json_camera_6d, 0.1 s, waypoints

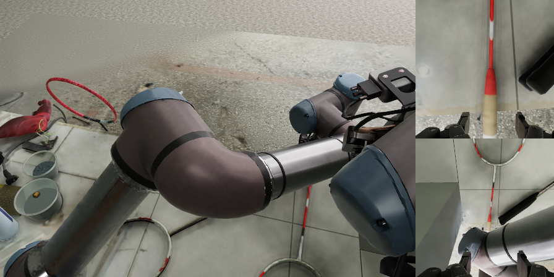R 275 25 503, 13 20 97, -97 -19 17, 60. L 337 73 959, -1 64 77, -95 -25 20, 60. Camera 835, 0 -65 -76
{"right": {"position": [0.275, 0.025, 0.503], "rotation": [-0.214, 0.962, -0.170, -0.968, -0.186, 0.168], "gripper": 0.060}, "left": {"position": [0.337, 0.073, 0.959], "rotation": [-0.322, 0.724, -0.611, -0.947, -0.252, 0.200], "gripper": 0.060}}

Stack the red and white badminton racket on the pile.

{"right": {"position": [0.275, 0.026, 0.503], "rotation": [-0.203, 0.964, -0.172, -0.971, -0.176, 0.160], "gripper": 0.060}, "left": {"position": [0.337, 0.089, 0.978], "rotation": [-0.319, 0.724, -0.611, -0.948, -0.245, 0.206], "gripper": 0.060}}
